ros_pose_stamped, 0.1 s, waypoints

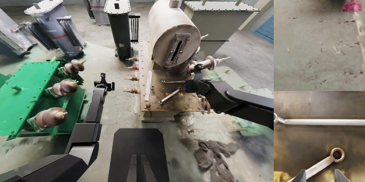R 490 -273 114, 64 2 -77, 5 -100 2, 27. L 601 278 -26, 83 12 -55, 3 -99 -16, 99. Base. Camera 219 26 497, 51 0 -86, 0 -100 1
right_pose: {position: {x: 0.4903, y: -0.2728, z: 0.1138}, orientation: {x: -0.939, y: -0.025, z: -0.342, w: 0.000}}
right_gripper: {position: 0.0269}
left_pose: {position: {x: 0.6011, y: 0.2776, z: -0.0262}, orientation: {x: -0.879, y: 0.024, z: -0.469, w: 0.079}}
left_gripper: {position: 0.0989}
base: {forward: 0.0000, left: 0.0000, turn_left: 0.000}

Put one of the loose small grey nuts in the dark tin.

right_pose: {position: {x: 0.4762, y: -0.2294, z: 0.0937}, orientation: {x: -0.936, y: -0.024, z: -0.351, w: 0.001}}
right_gripper: {position: 0.0328}
